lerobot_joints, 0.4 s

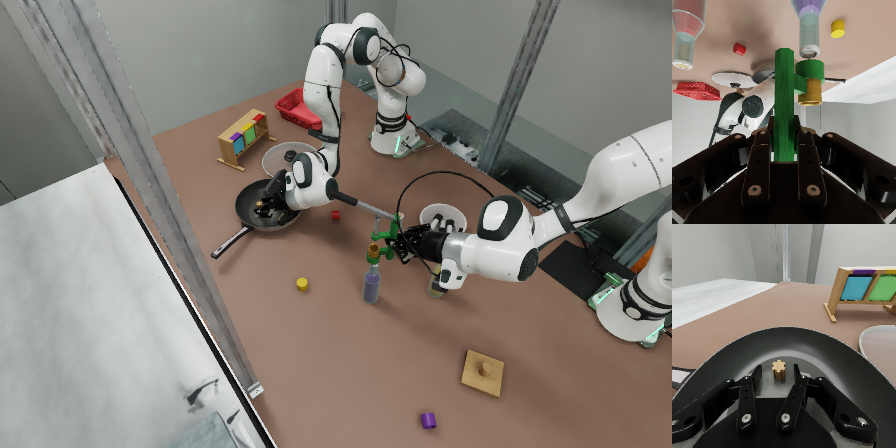R joints 1 39 15 -114 -91 120 146, 634 -526 26, 42 -71 -56, -86 -51 0, 57. L joints -44 12 6 -118 -97 146 -63, 512 21 288, 19 -86 -48, 97 23 -2, 21. Camera 1019 443 1100, -39 -52 -76, -80 61 0
{"right_j1.pos": 1.4, "right_j2.pos": 39.3, "right_j3.pos": 15.0, "right_j4.pos": -113.6, "right_j5.pos": -91.2, "right_j6.pos": 119.6, "right_j7.pos": 146.1, "right_grip.pos": 64, "left_j1.pos": -44.4, "left_j2.pos": 11.7, "left_j3.pos": 5.5, "left_j4.pos": -117.7, "left_j5.pos": -96.7, "left_j6.pos": 145.6, "left_j7.pos": -63.0, "left_grip.pos": 24}

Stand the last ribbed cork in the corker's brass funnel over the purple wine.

{"right_j1.pos": 1.3, "right_j2.pos": 38.7, "right_j3.pos": 14.8, "right_j4.pos": -114.3, "right_j5.pos": -91.0, "right_j6.pos": 120.1, "right_j7.pos": 146.1, "right_grip.pos": 64, "left_j1.pos": -44.4, "left_j2.pos": 11.4, "left_j3.pos": 5.5, "left_j4.pos": -118.3, "left_j5.pos": -96.8, "left_j6.pos": 145.5, "left_j7.pos": -63.1, "left_grip.pos": 0}
